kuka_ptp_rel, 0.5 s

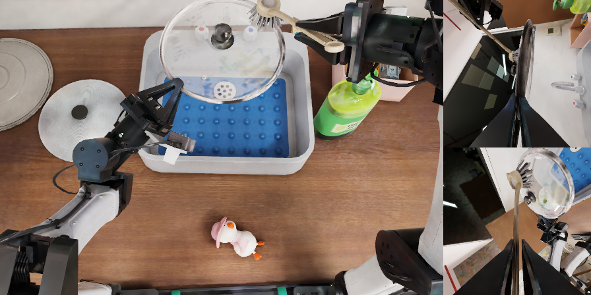R joints 3 100 141 -78 -50 90, 355 -108 487, 47 79 -39, -61 -2 -79, 13. L joints -10 88 34 78 38 78, 371 81 324, 61 -72 33, 26 -21 -94, 6. Camera 31 16 894, 36 -2 -93, -3 -100 1

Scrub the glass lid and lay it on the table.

R: PTP_REL {A1 -0.03, A2 -0.03, A3 0.06, A4 -0.08, A5 -0.02, A6 0.01}
R: GRIP(0.0)
L: PTP_REL {A1 -0.04, A2 -0.05, A3 0.10, A4 -0.20, A5 -0.16, A6 0.27}
L: GRIP(0.0)
